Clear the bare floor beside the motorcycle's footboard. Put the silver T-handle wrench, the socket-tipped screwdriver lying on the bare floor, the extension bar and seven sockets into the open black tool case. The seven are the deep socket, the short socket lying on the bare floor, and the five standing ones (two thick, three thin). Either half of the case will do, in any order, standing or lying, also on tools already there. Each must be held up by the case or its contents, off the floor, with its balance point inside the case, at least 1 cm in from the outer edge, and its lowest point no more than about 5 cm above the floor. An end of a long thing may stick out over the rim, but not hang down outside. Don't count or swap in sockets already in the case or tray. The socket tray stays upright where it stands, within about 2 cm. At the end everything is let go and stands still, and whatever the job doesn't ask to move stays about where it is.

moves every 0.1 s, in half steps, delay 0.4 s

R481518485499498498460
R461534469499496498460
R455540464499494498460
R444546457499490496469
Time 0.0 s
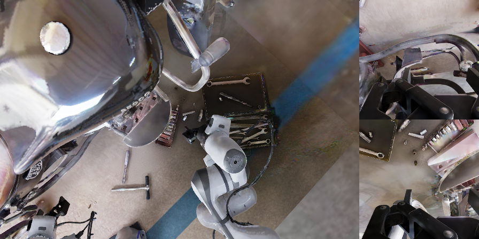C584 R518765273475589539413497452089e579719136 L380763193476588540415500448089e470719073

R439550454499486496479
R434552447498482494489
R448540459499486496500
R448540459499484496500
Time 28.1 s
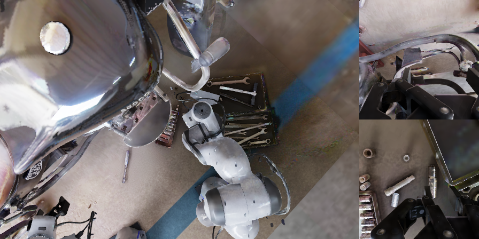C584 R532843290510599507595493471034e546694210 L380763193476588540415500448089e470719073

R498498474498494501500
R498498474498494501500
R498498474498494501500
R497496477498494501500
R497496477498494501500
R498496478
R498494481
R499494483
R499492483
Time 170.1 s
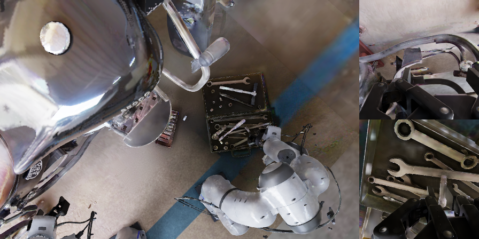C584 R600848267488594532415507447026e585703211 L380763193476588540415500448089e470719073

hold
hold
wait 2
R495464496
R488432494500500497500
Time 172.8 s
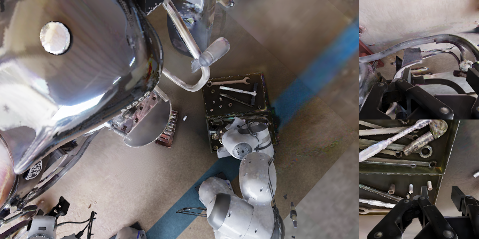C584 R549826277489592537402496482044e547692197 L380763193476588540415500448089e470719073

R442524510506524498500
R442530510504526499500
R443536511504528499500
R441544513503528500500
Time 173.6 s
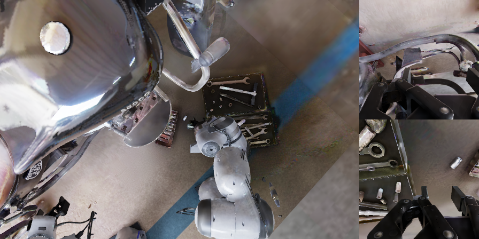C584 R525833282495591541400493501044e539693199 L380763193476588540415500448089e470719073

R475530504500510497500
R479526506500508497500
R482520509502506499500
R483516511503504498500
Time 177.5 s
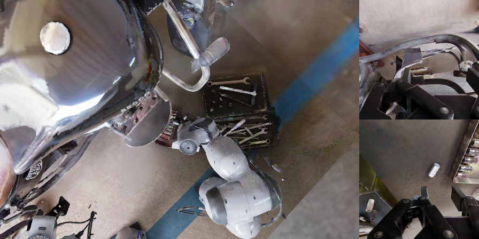C584 R511843286501590544401494514044e547695213 L380763193476588540415500448089e470719073

R492540499494500505500
R494536499494500505500
R496534498495500504500
R498528497495500504500
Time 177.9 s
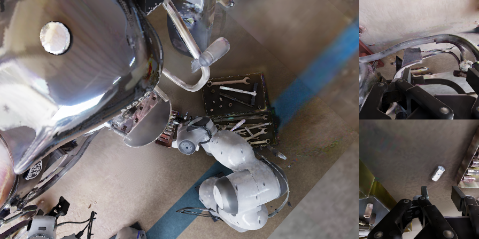C584 R512849287502589545401495515044e554698220 L380763193476588540415500448089e470719073

R496528495495500504500
R498528497495500504500
R498530497
R499528496
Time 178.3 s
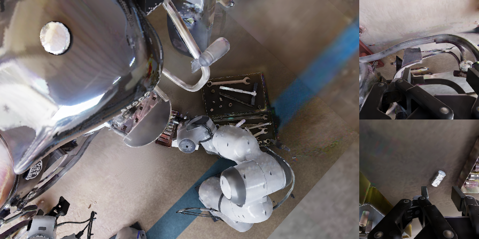C584 R511852288501590545401494515044e559700226 L380763193476588540415500448089e470719073

R498524494
R499518493
R499514493
R499512493
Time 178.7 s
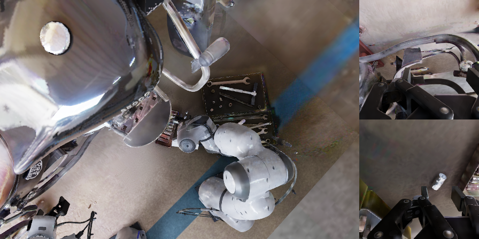C584 R511854288501589545401493514044e561702229 L380763193476588540415500448089e470719073

R501510492
R501510492
R501512492
R501512492
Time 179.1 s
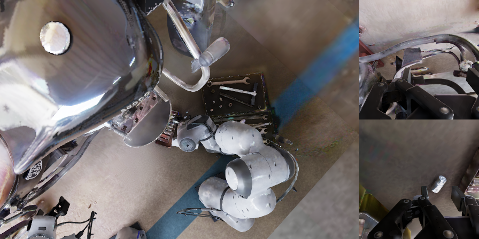C584 R511856289500590544401493515044e563704231 L380763193476588540415500448089e470719073

R501512492
R501510492
R504510492
R502510493
R502508493
R501508494
R501508494
R501508494
R501508494497500500460
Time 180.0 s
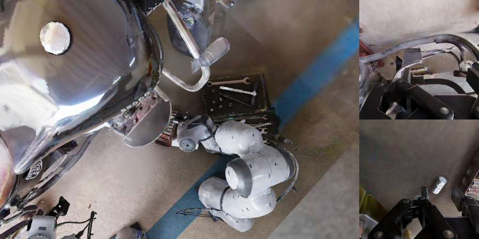C584 R511856288500590544401493515044e563704231 L380763193476588540415500448089e470719073

R501506494497500500460
R501506494497500500460
R501506494497500500469
R502506493497500500479
R502508493496500501486
R502508493496500501486
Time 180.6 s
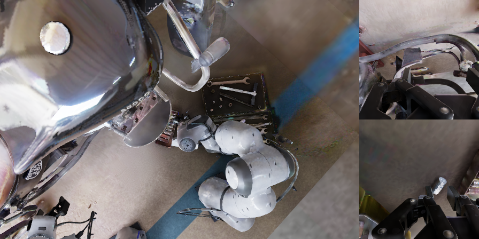C584 R510856288500590544401493515026e563704231 L380763193476588540415500448089e470719073

R502508493496500501486
R502508493
R502508493
R502506493
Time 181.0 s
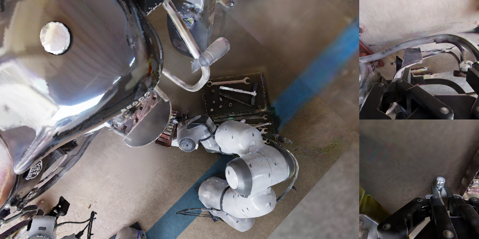C584 R510856288500590544401493515014e563704231 L380763193476588540415500448089e470719073

R502506493
R502506493
R502506493
R502506493
R502506493
R502506493
R502506493
R502506493
R502506493
R502508493496500501514
R502508493496500501507
R502508493496500501507
R502508493496500501506
R499504493
R498500497
R497498500500498500479
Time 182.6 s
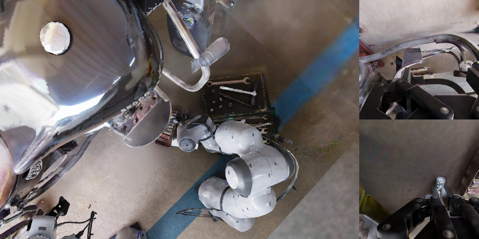C584 R511856288500590544401493515018e563704231 L380763193476588540415500448089e470719073

R498496501502498499479
R498496501502498499482
R498496501502498499486
R498496501502498499486
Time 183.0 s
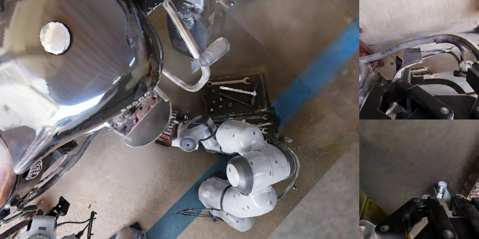C584 R511858287500591542402492516019e564705232 L380763193476588540415500448089e470719073

R498496501502498499486
R498496501
R498496501
R498496501
R500496503
R501496502
R501496502
R501496502
R501496502
R501496502
R501496502
R502496503
R504496502
R504496502
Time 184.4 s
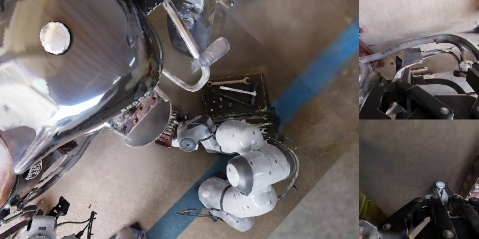C584 R510858287499591542401492515014e564705233 L380763193476588540415500448089e470719073

R504496502
R505496504
R505498504
R505498504
R505498504
R504498502
R504498502
R506498501
R506498501
R506498501
R506498501
R506498501
R506498501
R506498501
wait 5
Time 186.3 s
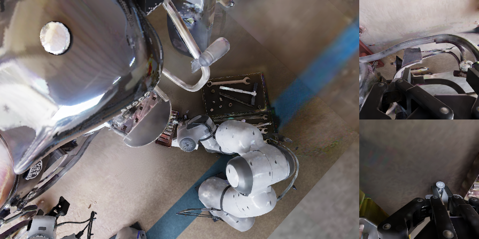C584 R510857288500590543401493515014e563705232 L380763193476588540415500448089e470719073

R501466492
R502430486
R511408481
R527396482
R560414489504502495490
R585432495504504495490
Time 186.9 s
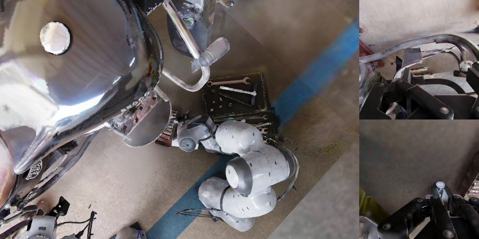C584 R510856288499590543401492515014e562703230 L380763193476588540415500448089e470719073

R590452499502506496490
R595470502499508498490
R596484507498508501490
R596492509497508502490
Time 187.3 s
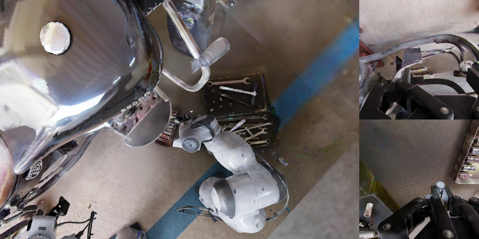C584 R513844287498590543401491515014e551696216 L380763193476588540415500448089e470719073

R563496507496506505490
R560496509496506508490
R560494512499506508490
R572494515497508510490
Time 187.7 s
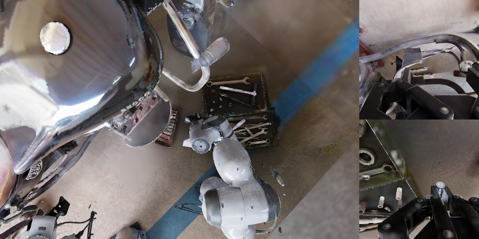C584 R528840288504590544402495518014e545694207 L380763193476588540415500448089e470719073

R552496515499506511490
R555498513497506512490
R560500512497506512490
R571502510497508512490
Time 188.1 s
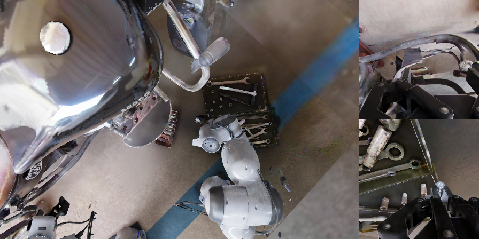C584 R541840288507590544402497521014e548694207 L380763193476588540415500448089e470719073

R553502510497508512490
R556504507497508512490
R561504506497508512490
R575504505497508512490
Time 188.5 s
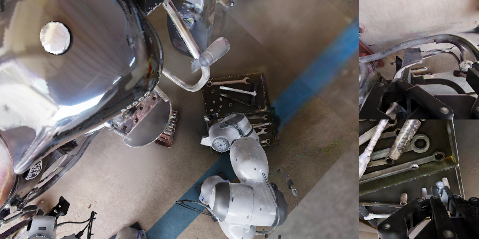C584 R552839289509589544403497524014e551694208 L380763193476588540415500448089e470719073

R555504506497508512490
R556506504497508512490
R558506503497508512490
R570506502497508512490
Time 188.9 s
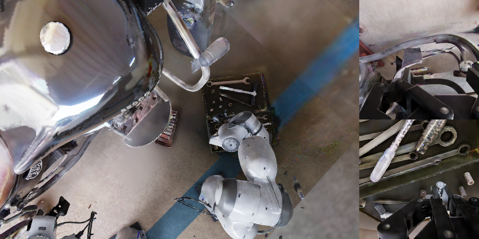C584 R563839289510589544404497527014e555694209 L380763193476588540415500448089e470719073

R551504504497506512490
R554504504497506512490
R558506503500506513490e579516492
R570504502499506511490e584516488
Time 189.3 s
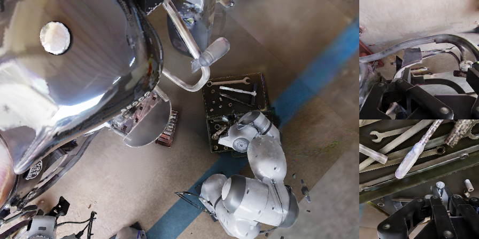C584 R575839288512590543405498531014e559695210 L380763193476588540415500448089e470719073

R554504501499504511490
R561508501499504511490
R565508503500504513490
R571508503501504512490
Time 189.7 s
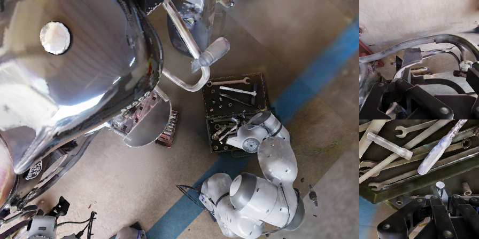C584 R586839287513590542406497535014e565696210 L380763193476588540415500448089e470719073

R551506506501504512490
R544520504501502512490
R536530505500500510490
R534534504500498510490
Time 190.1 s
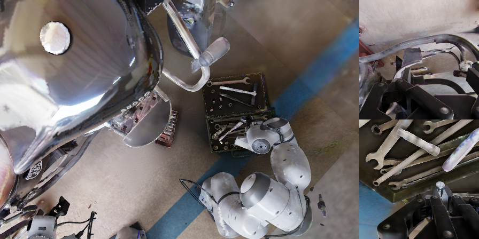C584 R597839285515590541408497538014e572697208 L380763193476588540415500448089e470719073

R529534505500498510490
R517538509499496508490
R507538509501496507490
R501538512501496507490e560528496
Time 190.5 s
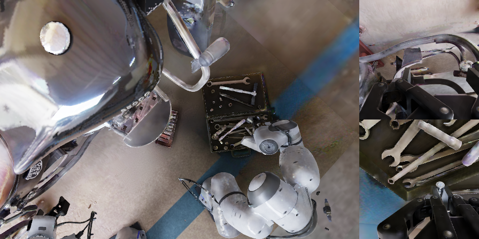C584 R605840284515590541409496541014e577698207 L380763193476588540415500448089e470719073

R499538511501496504490e558528493
R502538509
R503540500
R497538500
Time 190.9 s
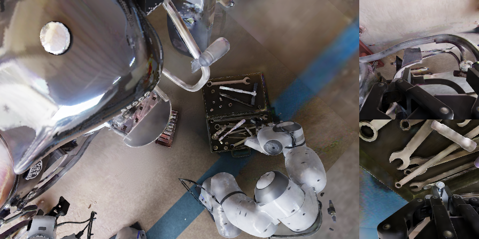C584 R608843284513590541409495541014e583701207 L380763193476588540415500448089e470719073

R495530504
R495524504
R495518504
R496516505
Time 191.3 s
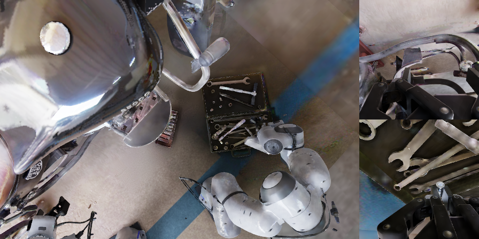C584 R609846284513590541408495539014e587703207 L380763193476588540415500448089e470719073

R498514504501502504514
R498514504501502504513
R498514504501502504513
R496514505501502504505
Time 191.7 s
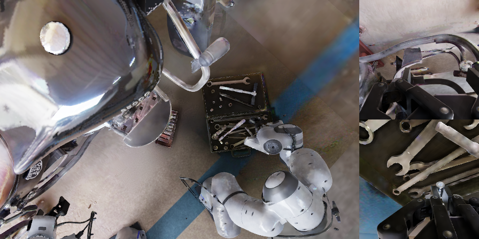C584 R608848284512590541408495539014e589704207 L380763193476588540415500448089e470719073

R496514505
R496514505
R498512504
R499510506
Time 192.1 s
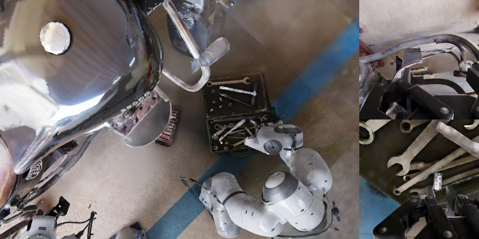C584 R608848284512590541408494539027e589704207 L380763193476588540415500448089e470719073

R498508504
R501506504
R501504504
R501504504
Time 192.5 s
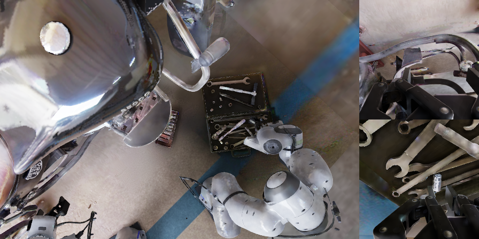C584 R608849284511590541408494540026e590704206 L380763193476588540415500448089e470719073

R501504504
R501504504
R501504504
R501504504
R501504504
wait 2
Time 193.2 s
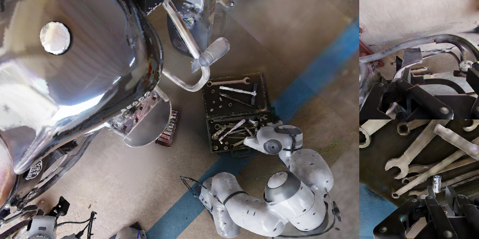C584 R608849284511590541409493540026e591705206 L380763193476588540415500448089e470719073

hold
hold
hold
R499472496
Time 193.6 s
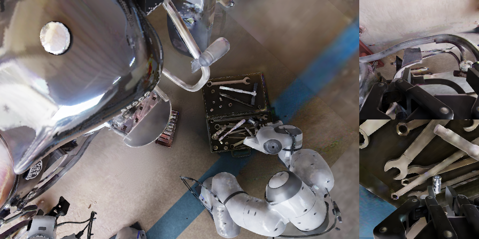C584 R608850285511590541409493540026e592705206 L380763193476588540415500448089e470719073

R499446488
R495414481500500500520
R496388472497500500520
R497374467498500497518
R495370464495502494508
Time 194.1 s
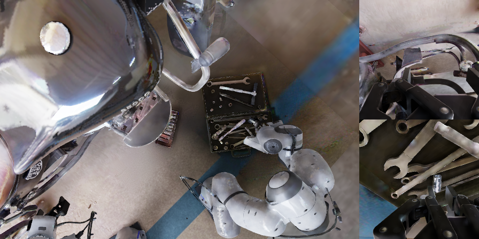C584 R608849285511590542409492540026e591705206 L380763193476588540415500448089e470719073

R494402466495502494500
R493444462492502493500
R491474466492502493500
R488490471493500498500
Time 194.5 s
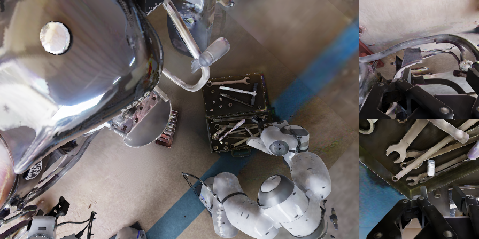C584 R608836285508590544409489539046e583700204 L380763193476588540415500448089e470719073

R488496474
R490496477
R490494477
R490494480
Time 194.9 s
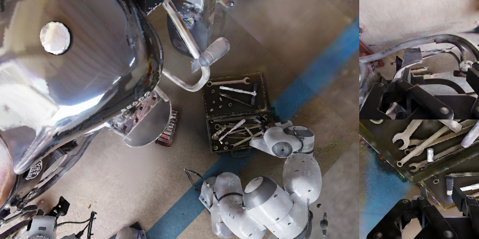C584 R608827284511590543408492539046e572696203 L380763193476588540415500448089e470719073

R490494480
R490494480
R490494480
R490494480
R490494480
R490494480
R494494482
R493492485
R495492486
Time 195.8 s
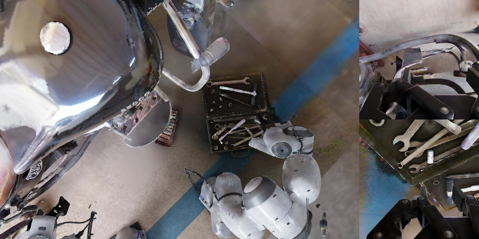C584 R608828283511590543408492539046e571696203 L380763193476588540415500448089e470719073

R495492486
R495492486
R495492486
R495492486
R495492486
R495492486
R497494487
R499496488
R499498493
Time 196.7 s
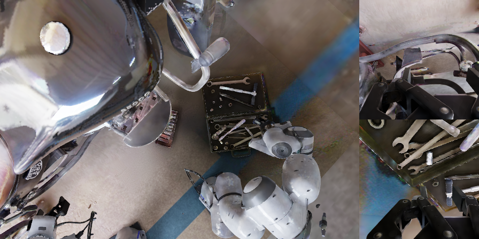C584 R607828282510590542408492539046e571695203 L380763193476588540415500448089e470719073

R499500496
hold
hold
hold
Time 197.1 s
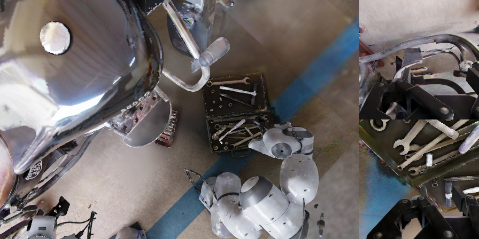C584 R607827281510590541408493539046e569695203 L380763193476588540415500448089e470719073

hold
hold
hold
hold
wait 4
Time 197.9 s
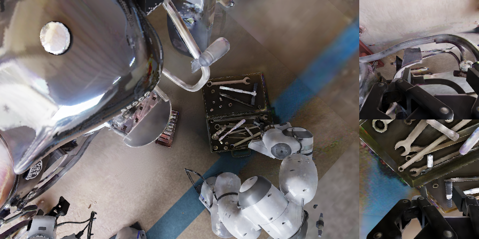C584 R607827280511591541408493539046e568695203 L380763193476588540415500448089e470719073

hold
hold
hold
hold
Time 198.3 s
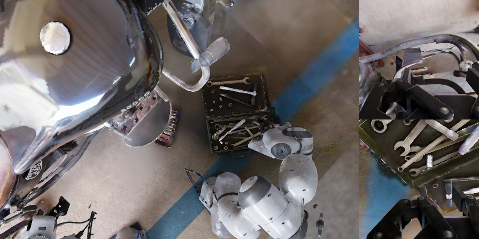C584 R607827281511591541408493540046e568695203 L380763193476588540415500448089e470719073

done
